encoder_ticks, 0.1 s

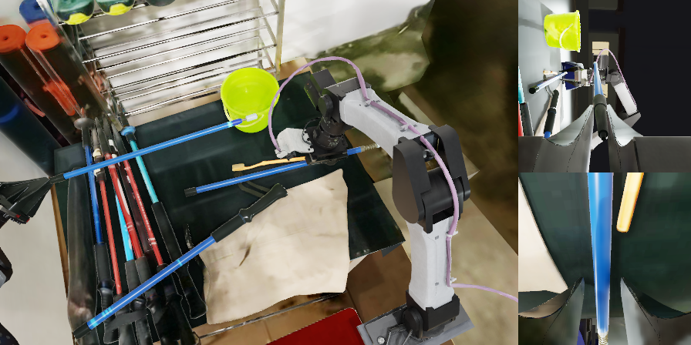R joints 0 126 97 -61 -9 -82, 417 -313 15, 1 17 -99, 99 -13 -1, 35. L joints 17 138 86 63 75 -105, 525 291 162, 53 -85 5, 3 8 100, 12. Camera 68 17 886, 39 -16 -91, -39 -92 0
2053,3482,3157,1357,1941,1115,35,2241,3614,3028,2762,2899,858,12

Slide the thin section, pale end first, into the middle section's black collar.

2053,3483,3158,1357,1942,1115,0,2241,3614,3028,2761,2899,858,0
